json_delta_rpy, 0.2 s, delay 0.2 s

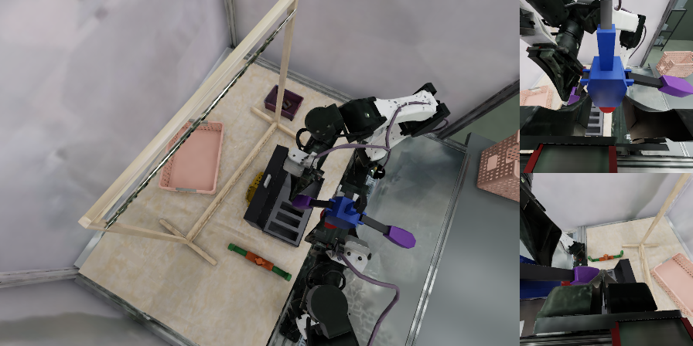R 198 46 371, 6 94 -33, 99 -10 -11, 0. L 83 66 417, 7 -99 -8, -100 -7 1, 62. Camera 206 209 1007, 14 -27 -95, -89 -46 0

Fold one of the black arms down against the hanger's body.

{"right": {"position": {"x": -13.0, "y": -2.2, "z": -0.9}, "rotation": {"roll": -0.2, "pitch": 3.2, "yaw": 6.8}}, "left": {"position": {"x": 0.9, "y": -0.2, "z": 1.6}, "rotation": {"roll": -0.1, "pitch": -0.4, "yaw": 0.1}, "grip": 0.24}}
